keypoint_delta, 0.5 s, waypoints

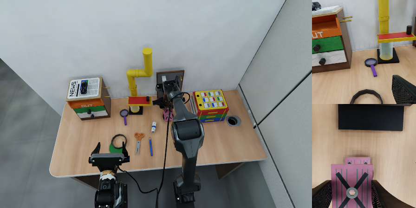R 48 815 523, -2 98 18, 99 0 11, 47. L -214 756 285, -9 24 97, 99 12 6, 99. Camera 916, -2 83 55, 100 2 0

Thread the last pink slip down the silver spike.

R500504501508501499497500497 L500500500
